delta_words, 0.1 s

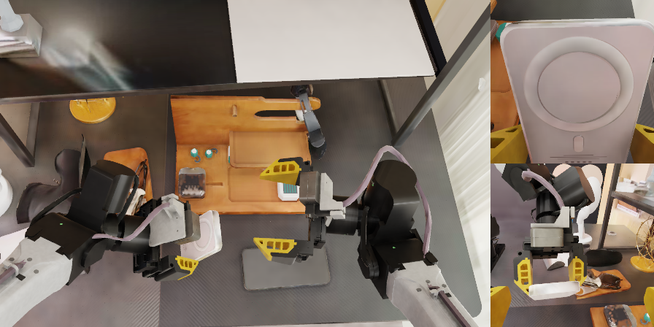R 73 654 249, -99 6 10, 9 -9 99, 94. L -42 765 229, 80 60 9, 12 -1 -99, 66. Camera 889, 6 90 44, 100 -7 0

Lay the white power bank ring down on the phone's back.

R left 37 down 6 near 3 tipnear 6 ccw 5 tipleft 2 open 1 L up 24 near 6 cw 3 tipright 10 close 15
